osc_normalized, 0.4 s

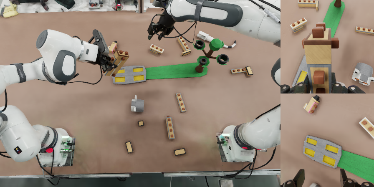R 500 -61 290, -10 43 -90, 31 -84 -43, 62. L 344 156 290, 17 -54 -82, -92 -38 6, 31. Camera -94 18 1032, 35 1 -94, -1 -100 -1

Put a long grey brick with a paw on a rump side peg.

[0.416, -0.459, -0.359, -0.222, -0.099, -0.002, -0.44, 0.000, 0.000, 0.000, 0.000, 0.000, 0.000, 0.99]
